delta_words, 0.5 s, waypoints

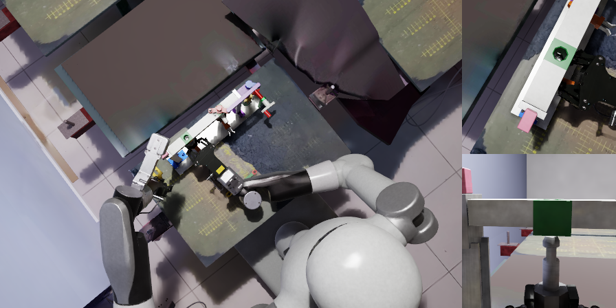R -120 1180 129, -71 -21 67, 69 -1 73, 28. L -199 1063 11, 11 96 24, 93 -1 -37, 12. Camera 1302, 0 100 8, 100 0 0

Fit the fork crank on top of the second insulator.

R up 9 tipaway 0 close 28 L right 0 tipaway 0 close 12
